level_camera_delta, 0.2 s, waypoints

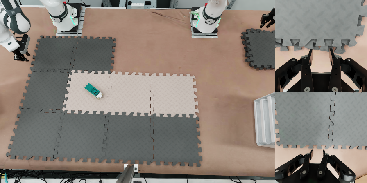R -752 966 576, -3 100 -3, -2 -3 -100, 42. L 886 960 814, 0 100 -8, -100 0 3, 42. Camera 1041, -1 95 32, 100 1 0

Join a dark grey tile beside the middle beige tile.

R500500500500501500501 L498514488495501500499
